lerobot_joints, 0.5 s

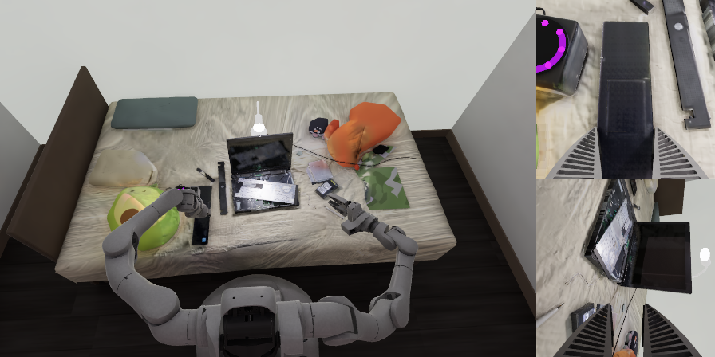R joints -53 -48 18 -70 -52 62 11, 579 -373 156, 77 55 -34, 27 20 94, 39. L joints -23 53 92 -85 -127 44 46, 594 256 30, 29 0 -96, -1 -100 0, 70. Camera -137 -35 1422, 56 -3 -83, -5 -100 0
{"right_j1.pos": -53.4, "right_j2.pos": -47.5, "right_j3.pos": 18.3, "right_j4.pos": -69.8, "right_j5.pos": -52.2, "right_j6.pos": 62.2, "right_j7.pos": 10.6, "right_grip.pos": 33, "left_j1.pos": -23.4, "left_j2.pos": 52.7, "left_j3.pos": 91.5, "left_j4.pos": -84.9, "left_j5.pos": -127.0, "left_j6.pos": 43.9, "left_j7.pos": 46.4, "left_grip.pos": 58}

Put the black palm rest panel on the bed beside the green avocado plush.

{"right_j1.pos": -53.4, "right_j2.pos": -47.5, "right_j3.pos": 18.3, "right_j4.pos": -69.8, "right_j5.pos": -52.2, "right_j6.pos": 62.2, "right_j7.pos": 10.6, "right_grip.pos": 33, "left_j1.pos": -23.8, "left_j2.pos": 52.1, "left_j3.pos": 93.0, "left_j4.pos": -83.6, "left_j5.pos": -125.7, "left_j6.pos": 42.3, "left_j7.pos": 44.4, "left_grip.pos": 25}
